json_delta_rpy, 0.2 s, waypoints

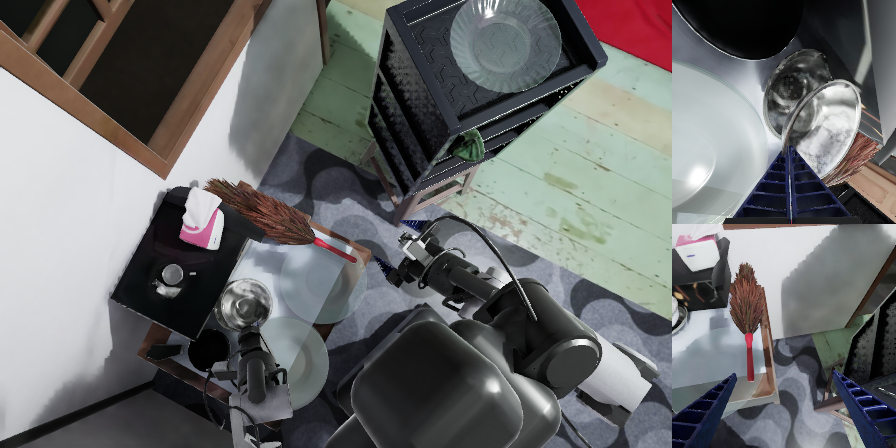R 248 -212 204, 81 14 -57, 18 -98 1, 103. L 323 168 96, 52 -18 -83, 79 -26 55, 4. Camera 231 -25 1362, 11 -10 -99, -68 -73 0

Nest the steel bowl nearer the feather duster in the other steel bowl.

{"left": {"position": {"x": 8.8, "y": 22.2, "z": -18.7}, "rotation": {"roll": -0.3, "pitch": -2.6, "yaw": 0.4}, "grip": 0.00}}
